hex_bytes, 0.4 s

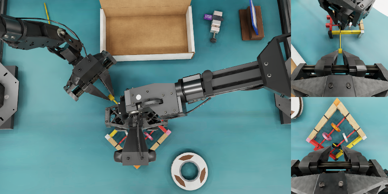R -24 721 82, 1 100 -9, -100 1 -1, 36. L -107 727 163, 55 65 -53, -70 0 -72, 11. Camera 766, 0 98 21, 100 0 0

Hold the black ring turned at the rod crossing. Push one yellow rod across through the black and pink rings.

8847A46F778B89DA6C7687FE7FE804800800800FFF
